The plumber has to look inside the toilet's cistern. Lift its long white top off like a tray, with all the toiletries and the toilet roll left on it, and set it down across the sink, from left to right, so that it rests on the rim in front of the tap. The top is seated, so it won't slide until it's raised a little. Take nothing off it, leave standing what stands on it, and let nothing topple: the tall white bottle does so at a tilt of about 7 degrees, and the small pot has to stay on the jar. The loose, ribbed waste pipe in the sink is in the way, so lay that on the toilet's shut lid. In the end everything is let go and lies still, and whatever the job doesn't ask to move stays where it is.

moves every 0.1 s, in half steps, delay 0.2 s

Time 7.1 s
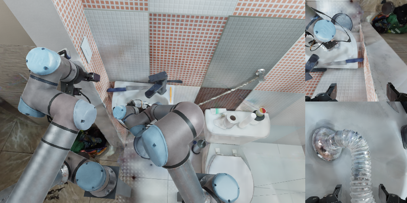C560 R497773383551579534573440532068 L427661373505589546400501509087

R510512508
R507512507
R507510507
R507510507
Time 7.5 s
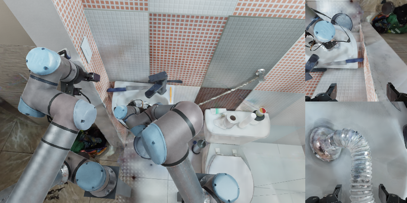C560 R498775384551579534573440532068 L427661373505589546400501509087

R507508507
R507508505
R507506505
R507506505
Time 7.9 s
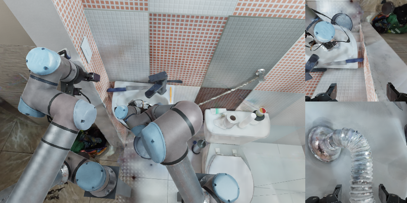C560 R499776385551579534573440532068 L427661373505589546400501509087

R505506505
R505506505
R505506505
R505506505
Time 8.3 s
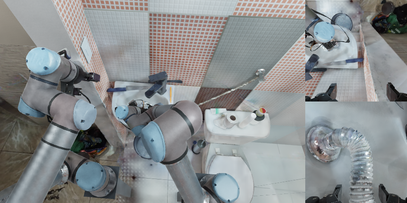C560 R499777385551579534573440532068 L427661373505589546400501509087

R505506505
R505506505
R505506505
R505504503
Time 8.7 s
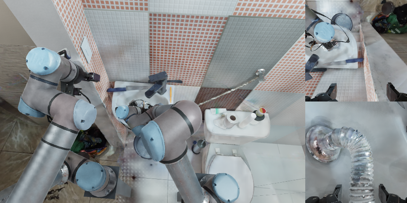C560 R500778385551579534573440532068 L427661373505589546400501509087

R505502503
R502502502
hold
hold
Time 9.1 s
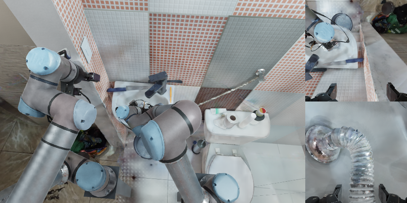C560 R500778386551579534573440532068 L427661373505589546400501509087

hold
R500500502500500500460
R500498502500500500460
R500498500500500500460
hold
R500498500500500500460
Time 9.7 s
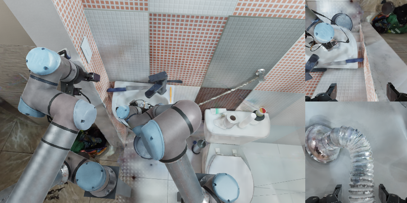C560 R500778386551579533573440532061 L427661373505589546400501509087

R498500500500500500460
R498500500500500500460
R498500500500500500460
hold
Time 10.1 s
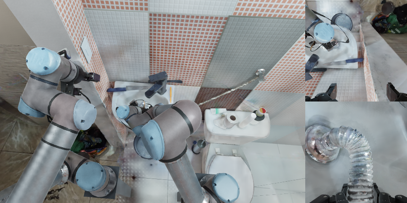C560 R500778386551579533573440532046 L427661373505589546400501509087

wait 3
R497488495
R496476489
R491454477
R489432467
R486410448
R483392434
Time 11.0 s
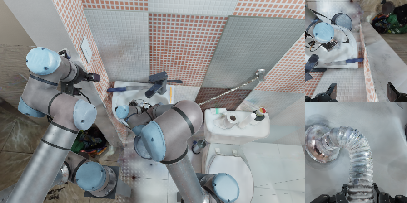C560 R500776385551579533573440532046 L427661373505589546400501509087

R485376415
R489366402
R503360393
R515356389
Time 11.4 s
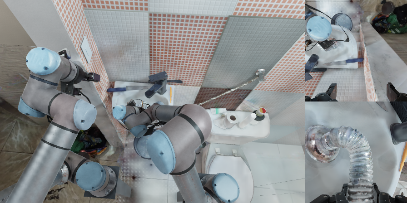C560 R498764378551579533573440532046 L427661373505589546400501509087

R518390415
R533388422
R548386425
R569376429
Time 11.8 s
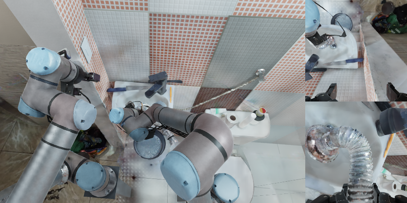C560 R499747366551579533573440532046 L427661373505589546400501509087

R586368432
R602368441
R617370450
R629374462
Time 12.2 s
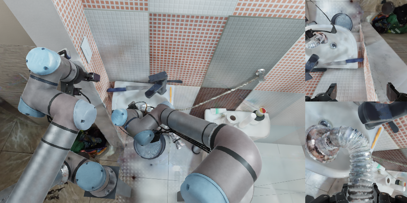C560 R506733357551579533573440532046 L427661373505589546400501509087

R603406473
R608410479
R615414485
R630408488
